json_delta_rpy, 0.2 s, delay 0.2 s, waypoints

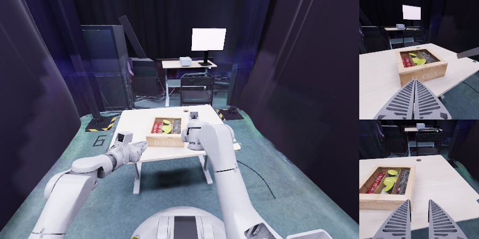R 491 -35 145, 79 -1 -62, -1 -100 0, 45. L 438 195 125, 85 -31 -42, -35 -94 0, 0. Base. Camera -118 26 632, 84 0 -55, 0 -100 1

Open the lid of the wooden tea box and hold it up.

{"right": {"position": {"x": 0.0, "y": -0.1, "z": -0.1}, "rotation": {"roll": -0.1, "pitch": 0.1, "yaw": -0.2}, "grip": 0.38}, "left": {"position": {"x": 0.1, "y": 0.0, "z": 0.1}, "rotation": {"roll": 0.2, "pitch": -0.1, "yaw": 0.2}}, "base": {"forward": 6.5, "left": 7.1, "turn_left": -0.4}}
